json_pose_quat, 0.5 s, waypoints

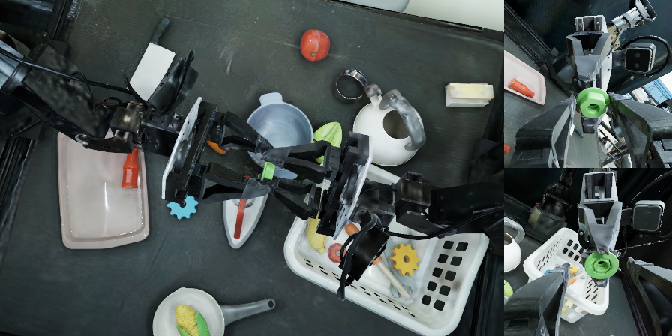R 86 16 237, 1 100 -2, 83 0 56, 60. L 85 20 241, 1 -100 1, -58 0 82, 34. Camera 171 14 753, -16 -3 -99, -23 97 1
{"right": {"position": [0.086, 0.016, 0.237], "rotation": [0.325, -0.336, -0.629, -0.621], "gripper": 0.060}, "left": {"position": [0.085, 0.020, 0.241], "rotation": [0.675, 0.673, -0.209, 0.217], "gripper": 0.034}}

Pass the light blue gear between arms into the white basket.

{"right": {"position": [0.106, -0.046, 0.165], "rotation": [0.215, -0.539, -0.677, -0.452]}, "left": {"position": [0.101, 0.105, 0.170], "rotation": [0.454, 0.842, -0.180, 0.228], "gripper": 0.031}}
